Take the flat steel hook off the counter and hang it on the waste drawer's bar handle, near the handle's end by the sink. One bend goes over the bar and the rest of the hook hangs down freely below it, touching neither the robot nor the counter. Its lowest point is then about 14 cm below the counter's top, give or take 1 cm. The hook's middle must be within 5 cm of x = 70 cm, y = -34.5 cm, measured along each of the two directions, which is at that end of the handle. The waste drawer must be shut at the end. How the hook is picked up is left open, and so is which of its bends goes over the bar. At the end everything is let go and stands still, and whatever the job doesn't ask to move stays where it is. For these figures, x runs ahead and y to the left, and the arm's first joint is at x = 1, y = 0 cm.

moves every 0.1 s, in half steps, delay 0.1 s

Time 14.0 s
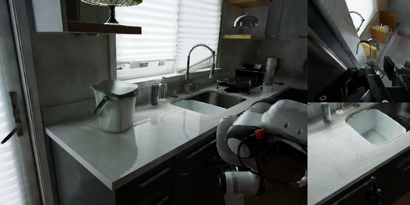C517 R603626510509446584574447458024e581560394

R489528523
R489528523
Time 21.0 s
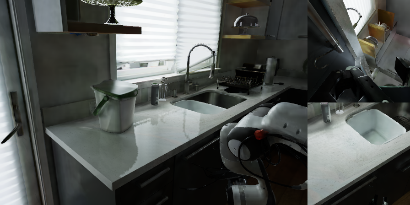C517 R610634499509446584573447458059e582563396

hold
R500502504
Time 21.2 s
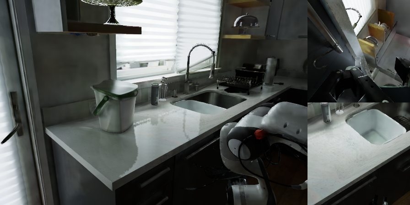C517 R610634499509446584573447458059e582563396

R500502504
R500502504
R500502504
R500502504
R500502504
R500504504
R498504502
R498504502
R498504502
R498504502
R498504502
R500504502
R500504502
R500504500
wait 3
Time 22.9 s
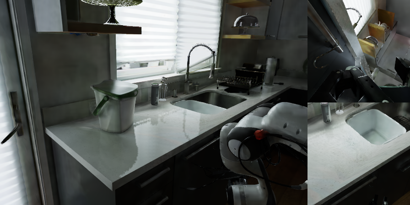C517 R610635499509446584573447458059e582563396

hold
hold
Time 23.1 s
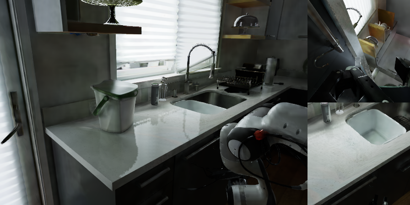C517 R610635499509446584573447458059e582564396

hold
hold
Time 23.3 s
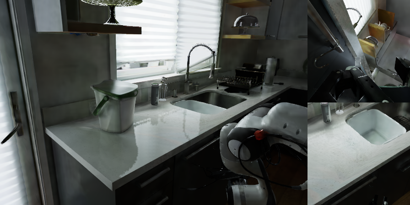C517 R610635499509446584573447458059e583564396

hold
hold
